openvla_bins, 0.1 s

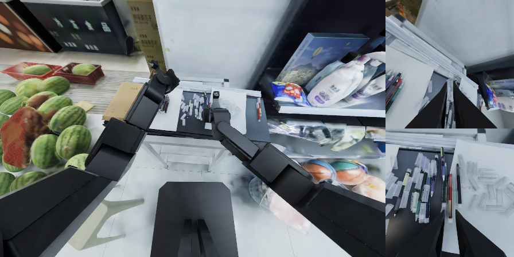R 101 -75 616, -1 -18 98, 100 1 1, 20. L -81 -245 592, 36 -45 82, 72 -42 -55, 10. Base. Camera 531, 1 -48 -88

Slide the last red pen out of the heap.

128 127 130 129 128 127 57 128 128 128 128 128 128 15 128 128 128
